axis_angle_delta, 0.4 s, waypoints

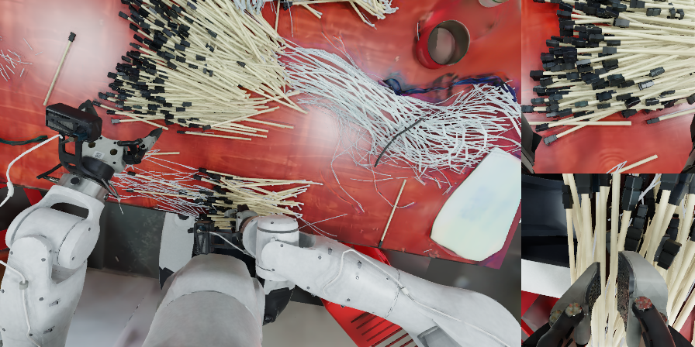R 129 10 56, -22 39 -89, 97 18 -16, 12. L 352 246 179, 80 -11 -59, -14 -99 0, 120. Camera 403 -7 722, -21 -4 -98, 19 -98 0

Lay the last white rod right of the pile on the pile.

right position: 1.1 -5.5 3.8; rotation: -0.22 -0.18 0.96 9.7; gripper: 1.4
